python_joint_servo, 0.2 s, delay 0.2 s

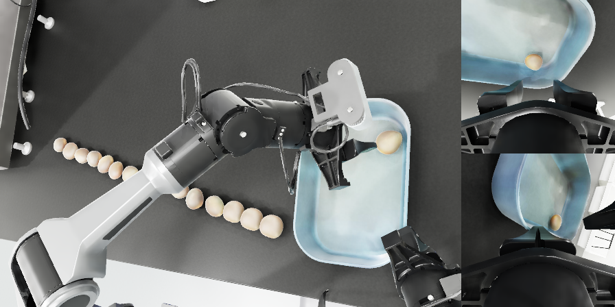R joints 64 78 -11 54 -32 62, 204 -107 70, 70 40 -59, 50 32 81, 0. L joints -40 116 -89 -16 46 43, 344 -46 99, 19 -41 -89, 95 29 7, 46. Camera 172 -218 693, 19 53 -83, 12 -85 -52
right.servo_j([1.116, 1.357, -0.186, 0.942, -0.566, 1.081])
right.gripper.move(0.000)
left.servo_j([-0.700, 2.018, -1.557, -0.279, 0.799, 0.742])
left.gripper.move(0.046)

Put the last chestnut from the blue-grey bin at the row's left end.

left.servo_j([-0.711, 2.053, -1.578, -0.326, 0.779, 0.758])
left.gripper.move(0.045)
